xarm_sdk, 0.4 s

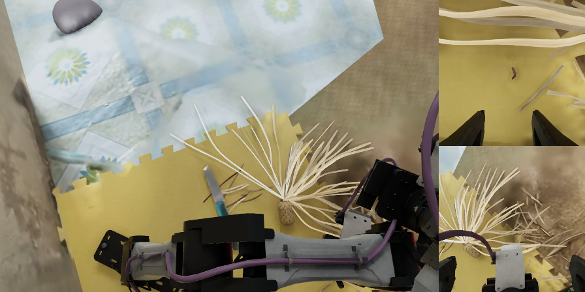R 270 -206 303, 46 -1 -89, 0 -100 1, 90. L 164 -202 82, -1 3 -100, 9 -100 -3, 39. Camera 63 3 805, 30 14 -94, 41 -91 0
right.set_servo_cartesian([269.7, -206.1, 302.9, 179.6, -27.7, 0.0])
right.set_gripper_position(850)
left.set_servo_cartesian([163.8, -201.5, 81.8, -178.3, 0.7, 5.3])
left.set_gripper_position(371)

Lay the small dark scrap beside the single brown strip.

right.set_servo_cartesian([269.7, -206.0, 302.9, 179.6, -27.7, 0.0])
left.set_servo_cartesian([164.4, -202.8, 86.3, -178.8, 0.5, 5.3])
left.set_gripper_position(382)
